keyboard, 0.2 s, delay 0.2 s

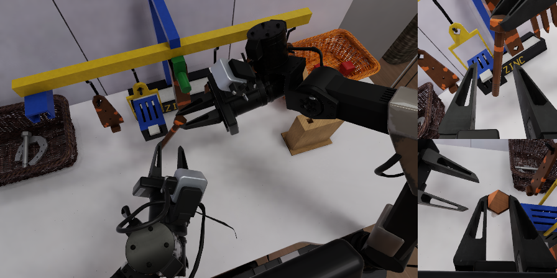R -44 396 242, -92 22 -31, -34 -10 94, 21. L -69 423 194, -4 5 100, 89 46 1, 35. Camera 655, 0 89 46, 100 0 0

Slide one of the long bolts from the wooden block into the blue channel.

R> x21 L> d1 f3 w11 x1
